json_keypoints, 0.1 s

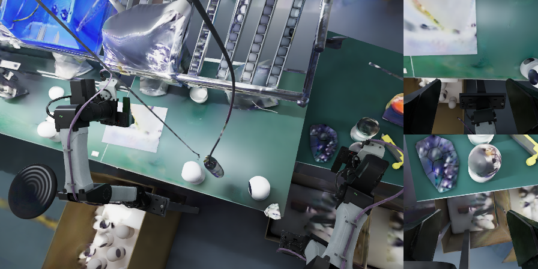R 315 -427 241, 70 -14 -70, -18 -98 2, 87. L 272 391 438, 47 1 -88, 1 -100 0, 87. Camera 54 -184 1259, 24 29 -92, 26 -94 -23
{"right": {"points": [230.4, -410.1, 324.8, 324.4, -374.2, 240.3, 305.5, -479.5, 242.3]}, "left": {"points": [216.1, 390.0, 544.2, 272.6, 337.4, 437.9, 271.9, 444.4, 438.5]}}

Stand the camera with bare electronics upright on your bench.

{"right": {"points": [247.4, -419.9, 286.7, 356.5, -393.8, 218.3, 329.9, -497.5, 220.2]}}
